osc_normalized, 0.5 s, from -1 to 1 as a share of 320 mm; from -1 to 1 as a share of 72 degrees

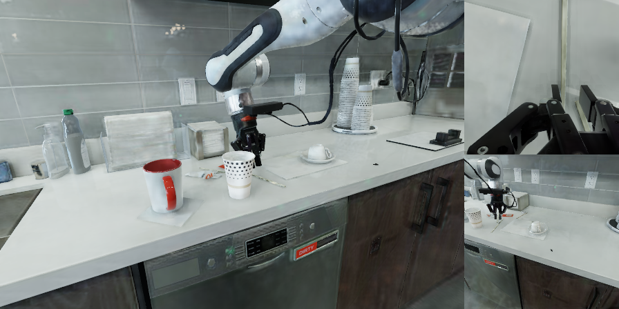R 669 60 45, -30 -10 -95, -31 95 0, 27. Camera 41 398 310, 88 -36 -31, -39 -92 -4

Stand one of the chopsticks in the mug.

[-0.008, -0.003, -0.053, 0.000, 0.000, 0.000, 0.38]
